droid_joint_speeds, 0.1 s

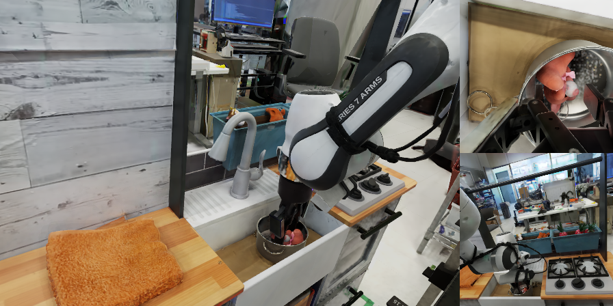R joints -12 80 5 -75 -17 153 -9, 637 -79 54, -3 -3 -100, -23 97 -2, 49. Camera 314 394 519, 69 -57 -44, -58 -80 13

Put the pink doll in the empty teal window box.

[0.00, 0.00, -0.01, -0.01, 0.01, 0.01, -0.01, 0.45]
